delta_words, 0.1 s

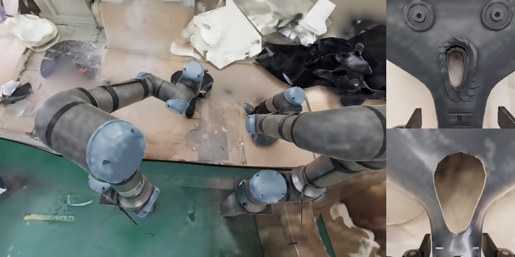R 335 920 574, -26 91 31, -71 3 -70, 62. L 4 840 610, -3 95 30, 100 4 -5, 88. Camera 959, 2 89 46, 100 -2 0

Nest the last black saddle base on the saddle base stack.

R up 21 away 1 tipaway 0 close 40 L right 1 up 21 near 6 tipaway 0 close 1
